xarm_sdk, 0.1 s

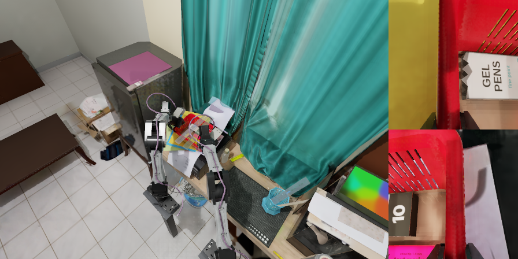R 443 242 255, 67 24 -70, 10 -97 -24, 11. L 416 483 252, 70 -10 -71, 9 -97 23, 10. Camera -160 -187 1264, 45 44 -78, 69 -72 0
right.set_servo_cartesian([443.4, 242.0, 254.9, -161.2, -42.3, -7.2])
right.set_gripper_position(104)
left.set_servo_cartesian([416.0, 482.8, 251.5, 162.3, -42.1, 17.6])
left.set_gripper_position(99)

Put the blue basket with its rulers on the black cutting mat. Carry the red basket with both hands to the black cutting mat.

right.set_servo_cartesian([443.4, 239.2, 268.7, -161.2, -42.3, -7.2])
right.set_gripper_position(0)
left.set_servo_cartesian([415.1, 480.1, 266.5, 162.5, -42.2, 17.6])
left.set_gripper_position(0)
